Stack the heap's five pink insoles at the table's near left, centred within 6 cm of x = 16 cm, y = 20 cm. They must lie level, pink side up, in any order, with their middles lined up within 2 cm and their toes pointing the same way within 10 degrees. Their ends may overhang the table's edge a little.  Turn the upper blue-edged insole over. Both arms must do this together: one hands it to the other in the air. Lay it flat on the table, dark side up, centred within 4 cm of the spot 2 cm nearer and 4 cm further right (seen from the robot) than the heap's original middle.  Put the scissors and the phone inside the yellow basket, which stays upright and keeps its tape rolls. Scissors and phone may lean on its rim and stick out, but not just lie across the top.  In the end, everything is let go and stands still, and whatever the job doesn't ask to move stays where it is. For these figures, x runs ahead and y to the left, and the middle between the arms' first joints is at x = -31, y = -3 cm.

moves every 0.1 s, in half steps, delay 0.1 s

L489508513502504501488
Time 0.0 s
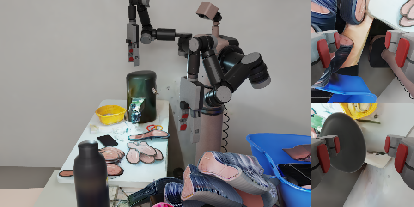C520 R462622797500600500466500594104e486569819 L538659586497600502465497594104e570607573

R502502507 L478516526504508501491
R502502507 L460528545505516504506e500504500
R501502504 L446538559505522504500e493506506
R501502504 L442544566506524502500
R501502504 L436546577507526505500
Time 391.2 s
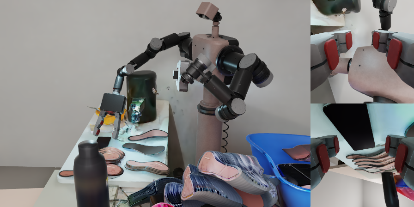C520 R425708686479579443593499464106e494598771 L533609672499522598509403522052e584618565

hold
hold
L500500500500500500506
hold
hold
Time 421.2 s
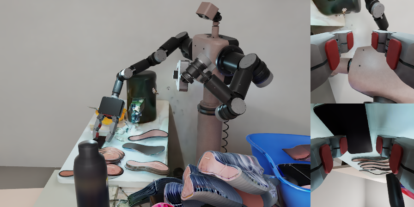C520 R419714687475578442592501461066e497611768 L533609672499522598509403522046e584618565

L500500500500500500506
hold
hold
hold
L500500500500500500506
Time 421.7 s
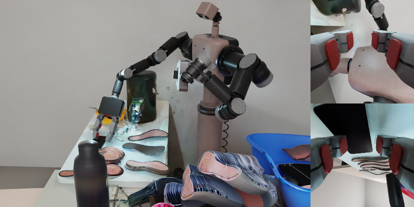C520 R419714687475578442592501461066e497611768 L533609672499522598509403522053e584618565

hold
hold
L500500500500500500505
L500500500500500500505
hold
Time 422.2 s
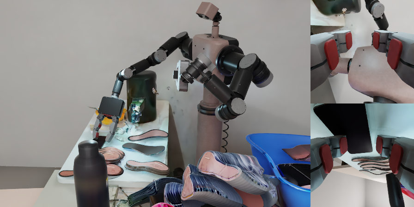C520 R419714687475578442592501461066e497611768 L533609672499522598509403522050e584618565

hold
L500500500500500500506
hold
hold
hold
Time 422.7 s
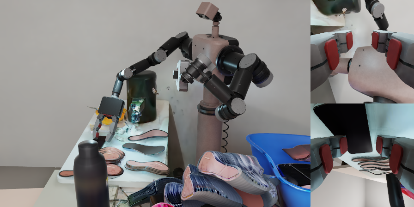C520 R419714687475578442592501461066e497611768 L533609672499522598509403522046e584618565

L500500500500500500506
hold
hold
hold
L500500500500500500507
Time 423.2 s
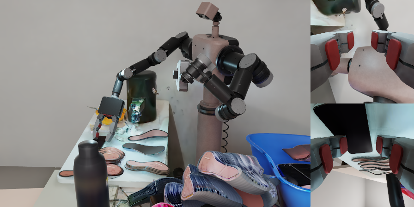C520 R419714687475578442592501461066e497611768 L533609672499522598509403522052e584618565

hold
hold
hold
L500500500500500500507
hold
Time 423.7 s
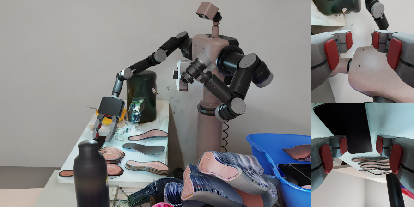C520 R419714687475578442592501461066e497611768 L533609672499522598509403522053e584618565

hold
hold
L500500500500500500507
hold
hold
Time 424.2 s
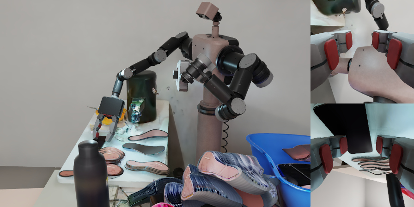C520 R419714687475578442592501461066e497611768 L533609672499522598509403522047e584618565

hold
L500500500500500500505
hold
hold
L500500500500500500505
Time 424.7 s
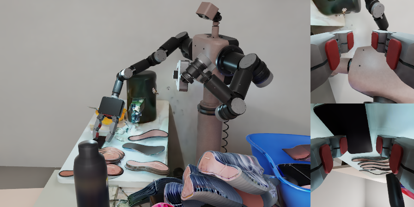C520 R419714687475578442592501461066e497611768 L533609672499522598509403522049e584618565

L500500500500500500505
hold
hold
L500500500500500500506
hold
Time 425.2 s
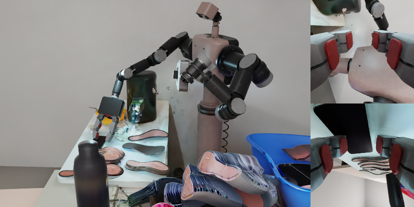C520 R419714687475578442592501461066e497611768 L533609672499522598509403522053e584618565

hold
hold
L500500500500500500507
hold
hold
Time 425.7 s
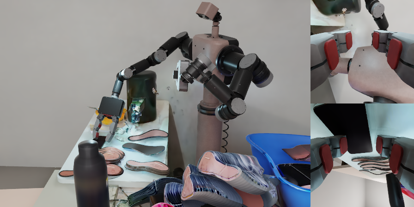C520 R419714687475578442592501461066e497611768 L533609672499522598509403522048e584618565

hold
L500500500500500500506
hold
hold
hold
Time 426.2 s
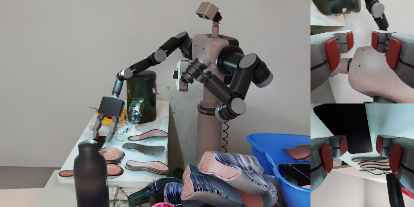C520 R419714687475578442592501461066e497611768 L533609672499522598509403522048e584618565

L500500500500500500505
hold
hold
L500500500500500500505
hold
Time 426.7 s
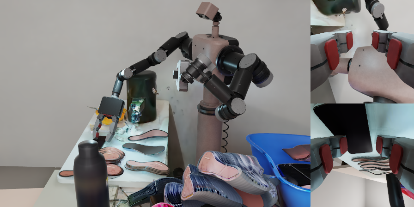C520 R419714687475578442592501461066e497611768 L533609672499522598509403522053e584618565

hold
hold
L500500500500500500508
hold
hold
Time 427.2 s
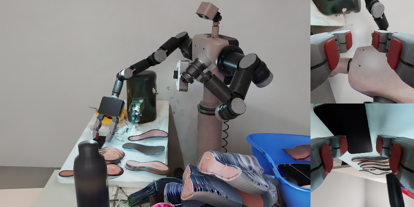C520 R419714687475578442592501461066e497611768 L533609672499522598509403522048e584618565

hold
L500500500500500500506
hold
hold
hold
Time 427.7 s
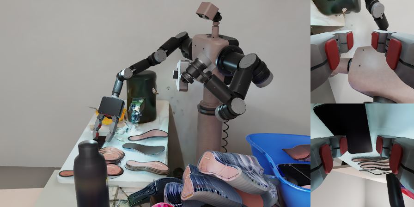C520 R419714687475578442592501461066e497611768 L533609672499522598509403522047e584618565

L500500500500500500506
hold
hold
hold
L500500500500500500505
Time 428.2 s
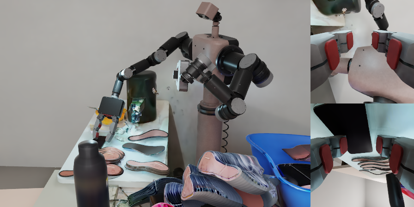C520 R419714687475578442592501461066e497611768 L533609672499522598509403522054e584618565

hold
hold
L500500500500500500506
hold
hold
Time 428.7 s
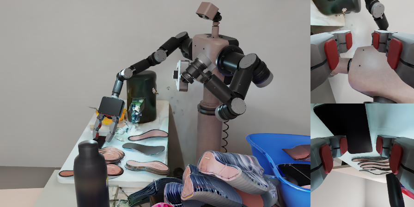C520 R419714687475578442592501461066e497611768 L533609672499522598509403522049e584618565

hold
L500500500500500500508
hold
hold
hold
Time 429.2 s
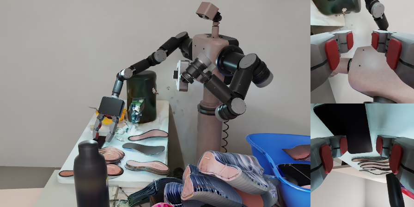C520 R419714687475578442592501461066e497611768 L533609672499522598509403522047e584618565

L500500500500500500506
hold
hold
hold
L500500500500500500505
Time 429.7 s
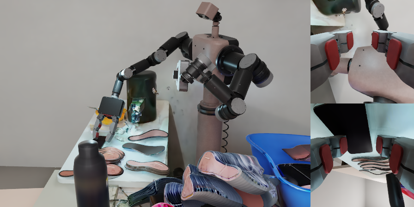C520 R419714687475578442592501461066e497611768 L533609672499522598509403522053e584618565

hold
hold
L500500500500500500506
L500500500500500500505
hold
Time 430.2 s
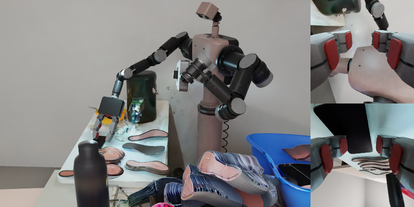C520 R419714687475578442592501461066e497611768 L533609672499522598509403522049e584618565

hold
L500500500500500500507
hold
hold
hold
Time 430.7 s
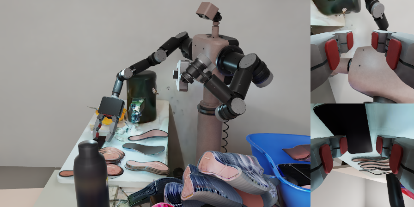C520 R419714687475578442592501461066e497611768 L533609672499522598509403522046e584618565

L500500500500500500508
hold
hold
hold
hold
